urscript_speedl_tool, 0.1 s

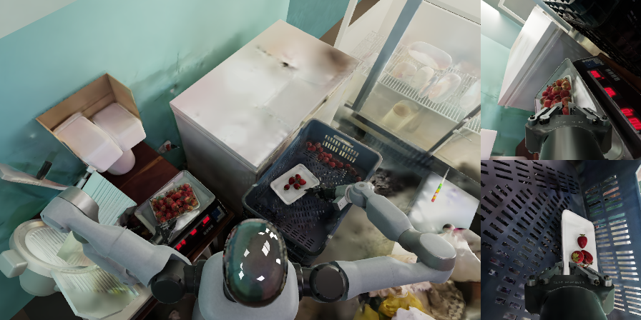R 349 1295 588, -58 72 38, -44 -66 61, 13. L -261 1256 428, 34 51 79, 29 74 -60, 13. Camera 1449, 2 86 51, 100 -2 0

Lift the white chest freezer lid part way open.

speedl(in_tool([0.000, 0.000, 0.000, 0.03, 0.02, 0.03]), a=5) # right
rq_move(242) # right
speedl(in_tool([0.000, 0.000, 0.000, 0.00, 0.00, 0.00]), a=5) # left
rq_move(219) # left
